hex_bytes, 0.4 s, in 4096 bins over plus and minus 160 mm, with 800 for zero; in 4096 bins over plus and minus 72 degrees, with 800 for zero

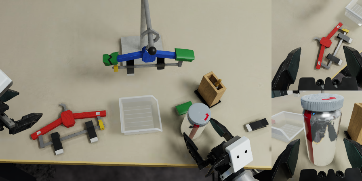R 151 619 220, -52 4 85, 86 1 52, 71. L -224 508 232, 49 65 58, 77 0 -64, 71. Camera 670, 0 89 46, 100 0 0

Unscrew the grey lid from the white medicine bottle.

80080189080080080025980080080080080080025A
